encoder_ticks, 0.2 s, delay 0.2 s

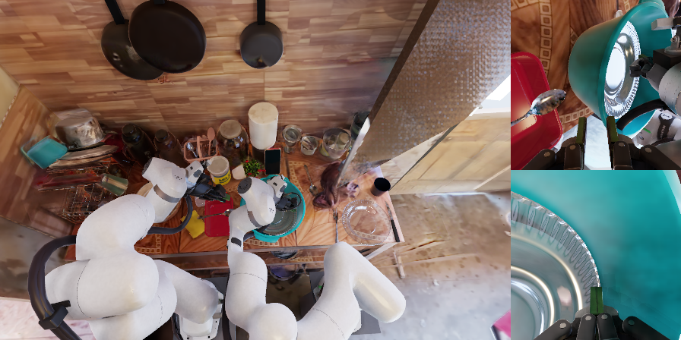R joints -51 -73 99 -142 47 113 4, 336 -136 85, 1 -59 -80, 1 -80 59, 0. L joints -28 -21 32 -156 -40 125 37, 355 157 201, -7 -68 -73, -8 -73 68, 25. Camera -91 28 1210, 49 0 -87, -5 -100 -2
1465,1222,3172,431,2585,3328,2098,0,1725,1814,2418,273,1594,3467,2470,25

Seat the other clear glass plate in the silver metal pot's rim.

1474,1222,3188,413,2593,3389,2028,0,1725,1814,2418,273,1594,3467,2470,25
